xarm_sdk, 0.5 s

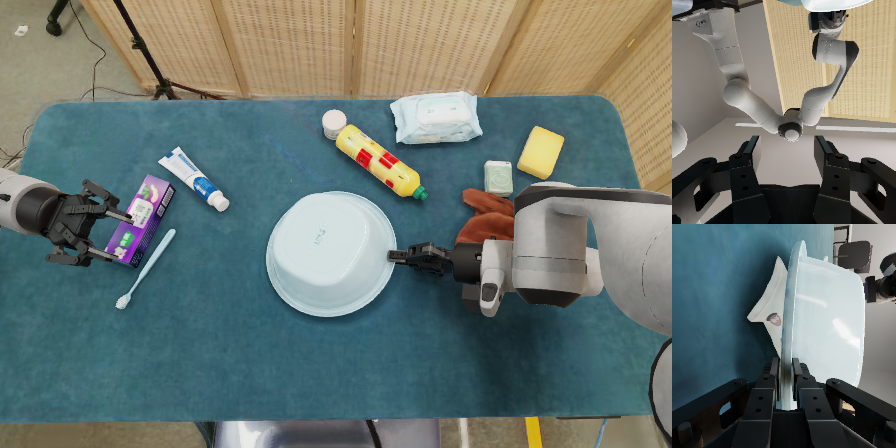R 475 -122 60, 14 92 -38, 6 37 93, 10. L 425 325 252, -30 -94 17, 95 -28 16, 48. Camera 233 -19 837, 37 3 -93, 6 -100 -1
right.set_servo_cartesian([474.9, -121.7, 60.3, 112.1, -0.1, 171.4])
right.set_gripper_position(102)
left.set_servo_cartesian([425.3, 325.4, 252.4, 42.6, 76.6, -64.5])
left.set_gripper_position(477)

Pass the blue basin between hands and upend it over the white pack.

right.set_servo_cartesian([474.7, -122.9, 44.5, 114.5, -0.2, 171.9])
right.set_gripper_position(1)
left.set_servo_cartesian([425.3, 325.4, 252.4, 42.1, 76.5, -65.0])
left.set_gripper_position(476)
